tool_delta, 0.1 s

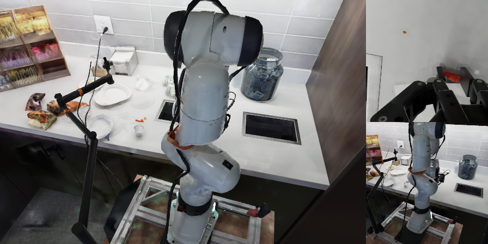R 94 859 737, 1 100 -1, -6 -1 -100, 27. Camera 877, 0 71 71, 100 0 0

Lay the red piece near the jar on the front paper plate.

R475499463499510507474
